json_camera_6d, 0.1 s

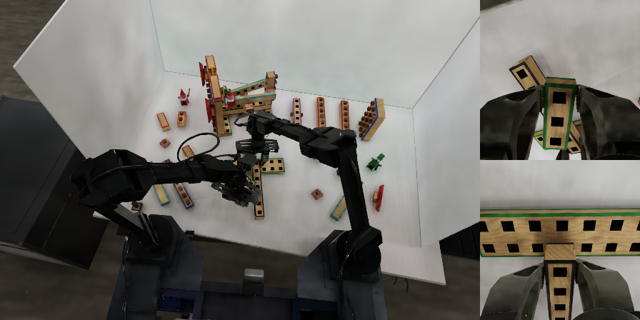R 60 19 1077, 0 69 72, 100 -3 3, 31. L 1 132 929, 14 49 86, -90 -31 32, 32. Camera 996, 1 -50 -87
{"right": {"position": [0.060, 0.019, 1.077], "rotation": [-0.039, -0.724, 0.689, 0.999, -0.029, 0.026], "gripper": 0.031}, "left": {"position": [0.001, 0.132, 0.929], "rotation": [-0.423, 0.817, -0.393, -0.896, -0.311, 0.318], "gripper": 0.032}}

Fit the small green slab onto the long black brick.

{"right": {"position": [0.060, 0.019, 1.077], "rotation": [-0.039, -0.724, 0.689, 0.999, -0.029, 0.026], "gripper": 0.000}, "left": {"position": [-0.011, 0.131, 0.946], "rotation": [-0.441, 0.802, -0.404, -0.892, -0.340, 0.298], "gripper": 0.000}}
